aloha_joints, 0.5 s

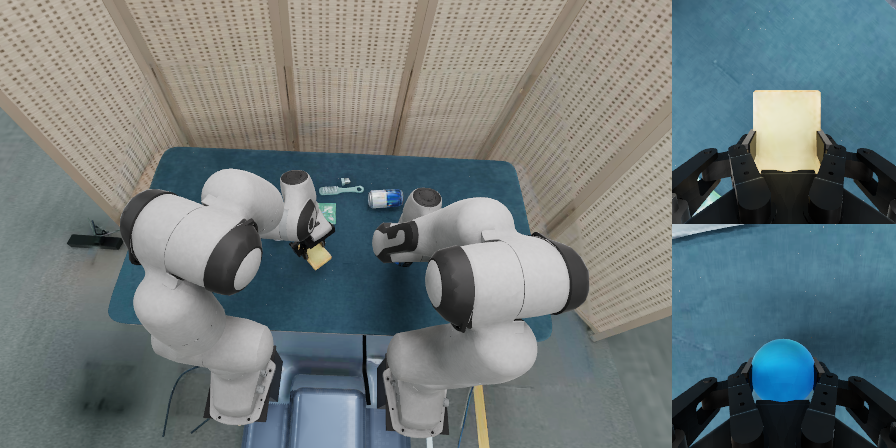R joints 3 -6 4 -163 2 157 49, 356 -208 86, -1 1 -100, -100 -2 1, 51. L joints -6 1 -18 -153 -19 149 85, 351 76 85, -14 -13 -98, -68 73 0, 55. Camera -158 -3 1159, 49 1 -87, 6 -100 2
[-0.102, 0.020, -0.312, -2.679, -0.332, 2.593, 1.486, 0.65, 0.059, -0.099, 0.064, -2.853, 0.043, 2.743, 0.847, 0.60]

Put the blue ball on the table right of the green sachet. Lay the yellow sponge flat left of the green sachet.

[-0.076, -0.176, -0.247, -2.870, -0.354, 2.537, 1.794, 0.18, 0.109, -0.094, 0.134, -2.954, 0.046, 2.863, 0.979, 0.12]
